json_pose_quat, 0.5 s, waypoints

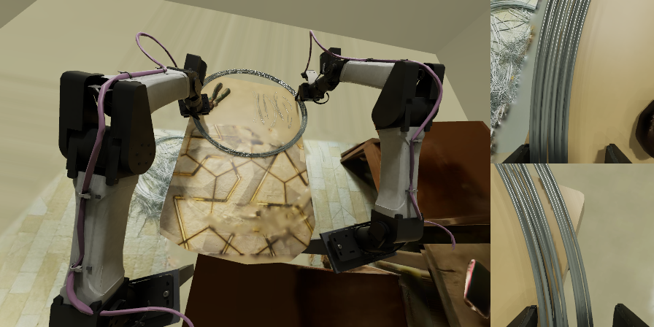R 604 -361 13, 50 7 -86, 2 -100 -7, 40. L 565 120 15, 48 1 -88, 5 -100 2, 39. Camera 60 79 504, 44 -19 -88, -21 -97 11
{"right": {"position": [0.604, -0.361, 0.013], "rotation": [0.035, -0.965, 0.000, -0.259], "gripper": 0.040}, "left": {"position": [0.565, 0.120, 0.015], "rotation": [0.003, 0.968, 0.025, 0.250], "gripper": 0.039}}

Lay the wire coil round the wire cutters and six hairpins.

{"right": {"position": [0.591, -0.351, 0.002], "rotation": [0.031, -0.973, -0.036, -0.227], "gripper": 0.041}, "left": {"position": [0.557, 0.129, 0.008], "rotation": [-0.011, 0.972, 0.039, 0.232], "gripper": 0.040}}
